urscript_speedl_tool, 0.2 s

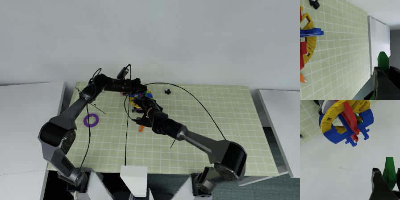R -14 676 457, -29 49 83, -85 -53 2, 22. L -17 661 504, 83 50 24, 53 -84 -9, 11. Camera 944, 2 83 55, 100 -2 0

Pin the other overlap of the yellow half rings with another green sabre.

speedl(in_tool([0.000, 0.000, 0.000, -0.03, -0.01, -0.01]), a=5) # right
rq_move(255) # right
speedl(in_tool([0.000, 0.000, 0.000, 0.00, 0.00, 0.00]), a=5) # left
rq_move(255) # left
